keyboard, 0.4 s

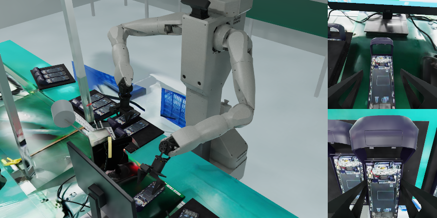R -249 1246 1713, -13 98 -12, -72 -1 70, 75. L -83 1210 1118, -47 70 -54, -75 0 66, 90. Base. Camera 1276, 0 56 83, 100 0 0

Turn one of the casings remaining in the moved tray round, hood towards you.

R> a1 r20 s1 x7 L> f8 w6 i1 l1
